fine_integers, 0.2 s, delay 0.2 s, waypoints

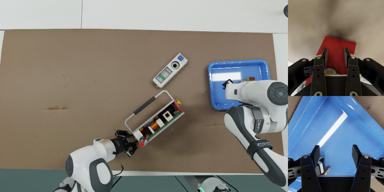R 553 -443 77, 14 -10 -98, 73 68 3, 60. L 313 38 53, 16 -61 -78, 76 58 -30, 37. Camera 440 -9 867, 11 1 -99, 1 -100 0
55338,-44253,7669,11834,27213,-576,5963,31298,3755,5278,10513,24078,-7350,3651

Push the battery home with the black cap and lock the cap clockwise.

56003,-50047,6924,11318,26841,-1223,5984,31245,3838,5156,10549,24054,-7440,3649
